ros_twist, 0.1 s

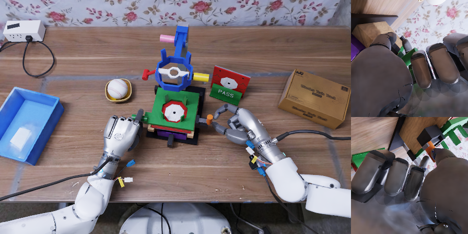R 513 -127 128, 29 85 -44, -93 35 7, 8, tips -42 -152 230, -40 -167 230, -19 -143 134, -1 -140 129, 18 -149 122. L 557 102 75, 78 -18 -59, 60 -1 80, 14, tips -55 153 223, -54 174 223, -29 149 127, -8 150 123, 8 157 114. Camera 149 -4 863, 46 -1 -89, -4 -100 -1

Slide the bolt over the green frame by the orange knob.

right_twist: {linear: {x: 0.005, y: 0.028, z: -0.001}, angular: {x: 0.00, y: 0.00, z: 0.00}}
right_gripper: {position: 0.009}
right_thumb: {thumb_x: 0.000, thumb_y: 0.000, thumb_z: 0.000}
right_index: {index_x: 0.000, index_y: 0.000, index_z: 0.000}
right_middle: {middle_x: 0.000, middle_y: 0.000, middle_z: 0.000}
right_ring: {ring_x: 0.000, ring_y: 0.000, ring_z: 0.000}
right_little: {little_x: 0.000, little_y: 0.000, little_z: 0.000}
left_twist: {linear: {x: 0.000, y: 0.000, z: 0.000}, angular: {x: 0.00, y: 0.00, z: 0.00}}
left_gripper: {position: 0.016}
left_thumb: {thumb_x: 0.000, thumb_y: 0.000, thumb_z: 0.000}
left_index: {index_x: 0.000, index_y: 0.000, index_z: 0.000}
left_middle: {middle_x: 0.000, middle_y: 0.000, middle_z: 0.000}
left_ring: {ring_x: 0.000, ring_y: 0.000, ring_z: 0.000}
left_little: {little_x: 0.000, little_y: 0.000, little_z: 0.000}
